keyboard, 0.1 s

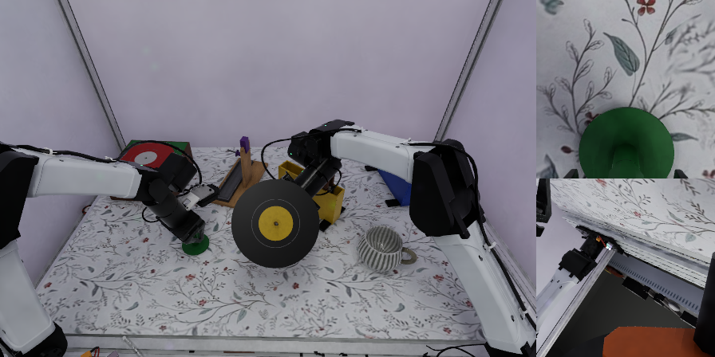R 0 494 436, -71 43 -56, 70 56 -45, 20. L -207 607 495, 20 95 24, 76 0 -65, 53. Camera 654, -1 65 76, 100 2 0

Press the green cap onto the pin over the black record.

R> x20 L> x3
